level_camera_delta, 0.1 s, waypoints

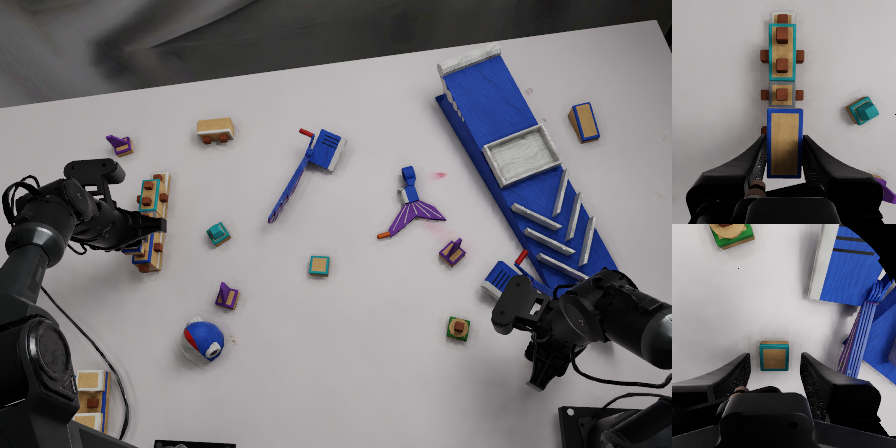R 226 802 162, -1 100 0, 55 0 84, 48. L -406 750 339, -2 97 25, 100 1 3, 31. Camera 843, -9 91 41, 99 10 0

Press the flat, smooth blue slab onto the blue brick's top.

R500500500500500498499 L501502498499502500469
